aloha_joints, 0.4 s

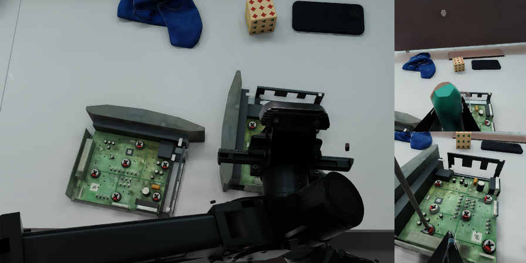R joints 59 68 9 27 46 25, 235 -142 56, 89 13 -43, 14 -99 -2, 0. L joints -77 108 90 -18 -69 -31, 273 -107 257, 96 -7 -28, -8 -100 -2, 20. Camera 11 -2 847, 38 2 -93, 0 -100 -2
[-1.339, 1.878, 1.578, -0.312, -1.200, -0.542, 0.22, 1.022, 1.188, 0.151, 0.471, 0.801, 0.431, 0.00]

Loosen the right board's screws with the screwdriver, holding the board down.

[-1.361, 2.100, 1.988, -1.001, -1.317, -1.077, 0.00, 1.022, 1.194, 0.142, 0.438, 0.781, 0.430, 0.00]
